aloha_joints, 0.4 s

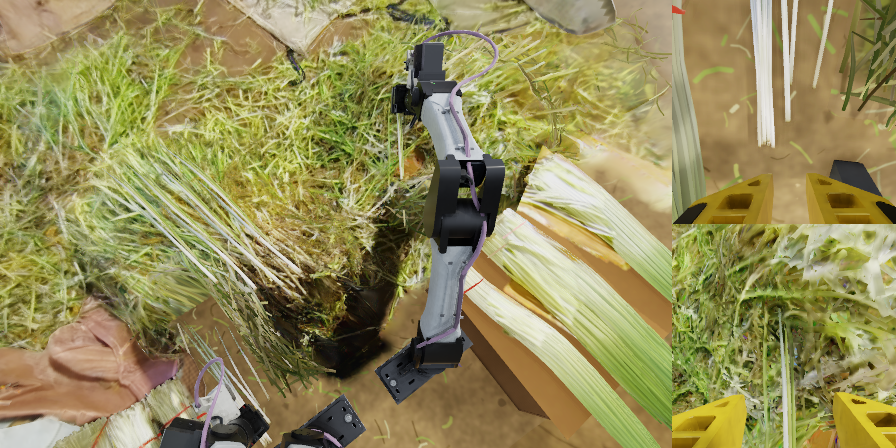R joints -34 134 115 -32 0 1, 501 -483 288, 52 -36 -78, -57 -82 0, 45. L joints 45 74 18 -32 2 37, 106 244 153, 5 1 -100, 15 -99 0, 17. Camera 112 10 998, 29 -20 -94, -57 -82 0
[0.784, 1.293, 0.318, -0.554, 0.033, 0.637, 0.18, -0.592, 2.338, 2.006, -0.561, 0.004, 0.012, 0.47]

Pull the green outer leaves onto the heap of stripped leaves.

[0.784, 1.293, 0.318, -0.554, 0.033, 0.637, 0.18, -0.593, 2.346, 2.011, -0.565, 0.003, 0.013, 0.48]
